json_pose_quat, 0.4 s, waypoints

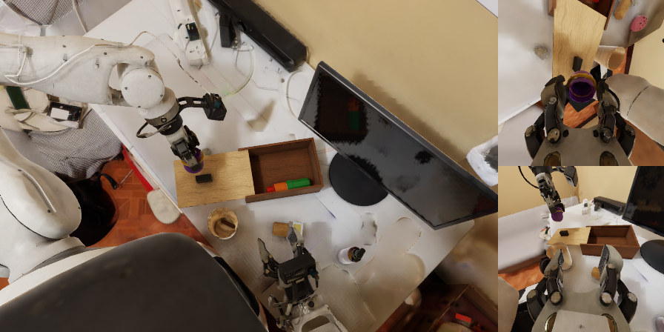R 300 32 165, 26 96 -10, 95 -27 -16, 70. L 258 292 165, 2 -47 -88, -21 -86 46, 55. Camera 200 -2 1041, 17 22 -96, 79 -61 0
{"right": {"position": [0.300, 0.032, 0.165], "rotation": [0.450, -0.622, -0.402, -0.499], "gripper": 0.070}, "left": {"position": [0.258, 0.292, 0.165], "rotation": [0.240, 0.965, -0.101, 0.035], "gripper": 0.055}}

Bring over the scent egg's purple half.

{"right": {"position": [0.315, 0.087, 0.206], "rotation": [0.532, -0.541, -0.320, -0.568], "gripper": 0.071}, "left": {"position": [0.312, 0.195, 0.209], "rotation": [0.339, 0.940, -0.042, -0.006], "gripper": 0.014}}
